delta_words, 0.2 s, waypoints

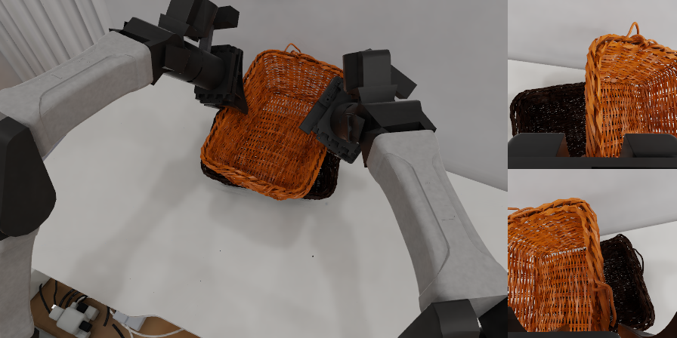R 115 566 408, -8 75 65, 82 42 -39, 56. L -26 564 475, 56 74 36, 81 -42 -40, 13. Camera 802, 0 85 52, 100 0 0

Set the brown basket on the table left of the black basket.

R right 3 up 25 near 26 tipaway 0 open 1 L up 4 near 2 tipaway 0 close 13
